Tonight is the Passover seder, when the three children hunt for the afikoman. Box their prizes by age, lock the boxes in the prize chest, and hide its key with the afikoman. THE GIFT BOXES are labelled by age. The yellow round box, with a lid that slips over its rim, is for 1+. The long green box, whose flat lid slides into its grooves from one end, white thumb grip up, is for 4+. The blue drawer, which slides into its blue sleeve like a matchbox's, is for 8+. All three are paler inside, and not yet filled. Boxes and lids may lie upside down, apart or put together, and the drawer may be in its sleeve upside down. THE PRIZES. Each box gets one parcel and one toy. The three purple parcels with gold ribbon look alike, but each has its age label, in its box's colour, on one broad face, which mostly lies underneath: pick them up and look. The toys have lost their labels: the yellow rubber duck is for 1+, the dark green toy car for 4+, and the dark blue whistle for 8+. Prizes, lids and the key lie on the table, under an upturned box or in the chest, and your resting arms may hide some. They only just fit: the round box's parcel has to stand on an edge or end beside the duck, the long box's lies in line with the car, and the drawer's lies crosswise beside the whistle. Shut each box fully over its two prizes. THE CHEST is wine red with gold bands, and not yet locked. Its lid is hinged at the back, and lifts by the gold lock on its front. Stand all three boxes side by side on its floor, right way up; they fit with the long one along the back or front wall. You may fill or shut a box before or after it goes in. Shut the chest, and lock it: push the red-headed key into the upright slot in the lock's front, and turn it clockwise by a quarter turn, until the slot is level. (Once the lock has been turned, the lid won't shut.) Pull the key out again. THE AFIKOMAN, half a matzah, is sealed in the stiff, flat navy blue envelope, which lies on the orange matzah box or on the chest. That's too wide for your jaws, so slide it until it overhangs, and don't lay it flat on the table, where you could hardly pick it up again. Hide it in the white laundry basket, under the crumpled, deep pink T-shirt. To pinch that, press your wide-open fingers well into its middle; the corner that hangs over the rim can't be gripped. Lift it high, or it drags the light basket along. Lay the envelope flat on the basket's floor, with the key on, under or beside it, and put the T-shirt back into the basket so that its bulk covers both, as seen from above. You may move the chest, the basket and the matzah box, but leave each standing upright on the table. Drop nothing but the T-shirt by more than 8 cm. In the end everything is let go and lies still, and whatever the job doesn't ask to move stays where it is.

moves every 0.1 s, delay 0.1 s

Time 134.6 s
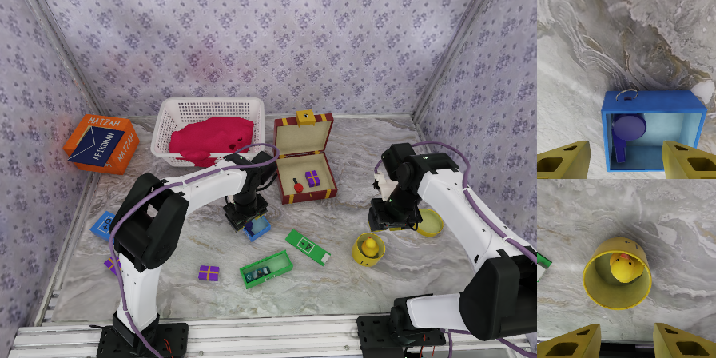C555 R577680338499600499600501506031 L491704353502600501580498560043

L499523497
L500522497
L500522497
L500522497
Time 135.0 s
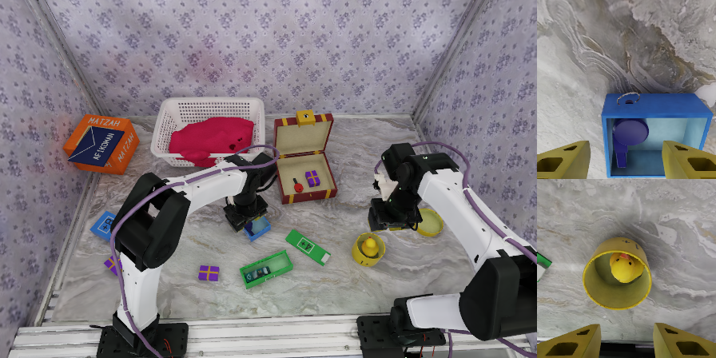C555 R577680338499600499600501506031 L491705353502600501580498560043

L498519497
L499511499
L500503501
hold
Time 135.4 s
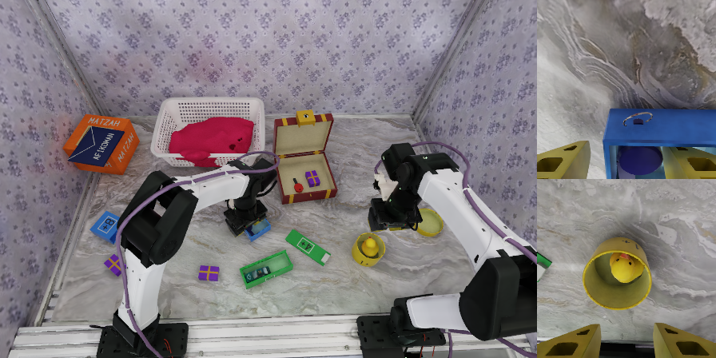C555 R577680338499600499600501506031 L490710353500600498580501560043

hold
hold
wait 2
L500500499500500500495
L500500499500500500495
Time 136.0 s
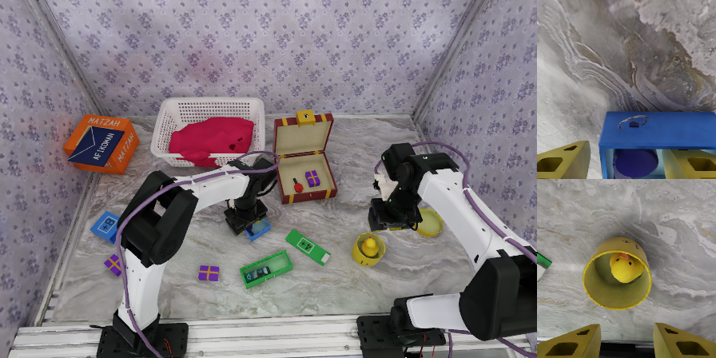C555 R577680338499600499600501506031 L490710353500600499580500560042

L500500499500500500495
L500500499500500500495
L500500499500500500495
L500499499500500500495
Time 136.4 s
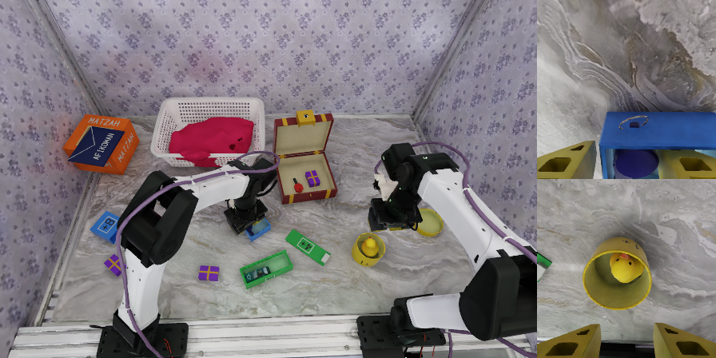C555 R577680338499600499600501506031 L490710353500600499580501560035

L501499499500500500495
L500499500500500500495
L500499500500500500495
L500499500500500500495
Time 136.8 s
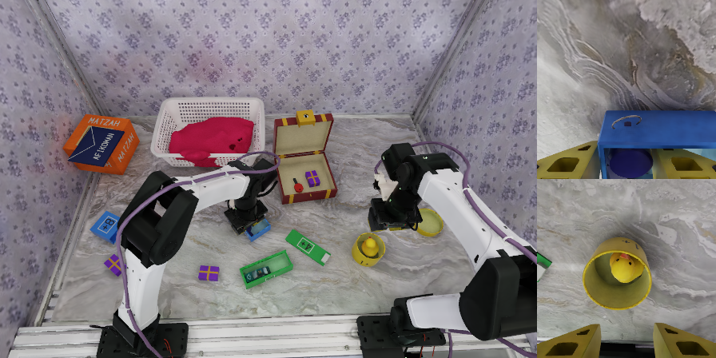C555 R577680338499600499600501506031 L490710353500600499581501559028

L500499500500500500495
L500499500500500500495
L500499500500500500508
hold
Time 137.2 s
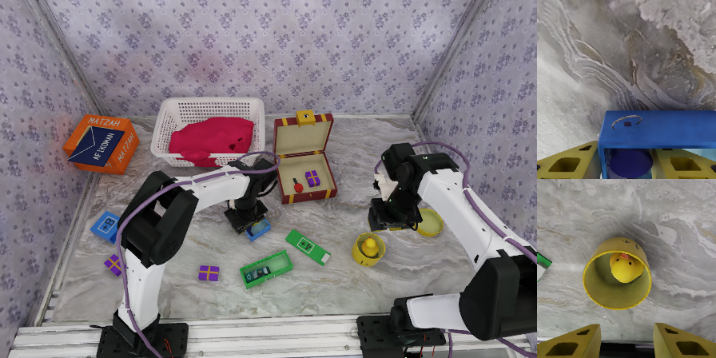C555 R577680338499600499600501506031 L490710353500600499581501559027

hold
hold
L500499500500500500514
L500499500500500500508
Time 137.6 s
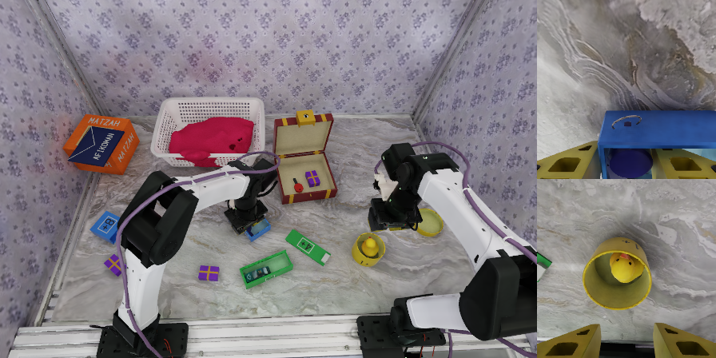C555 R577680338499600499600501506031 L490710353500600499581501559027

hold
hold
hold
hold
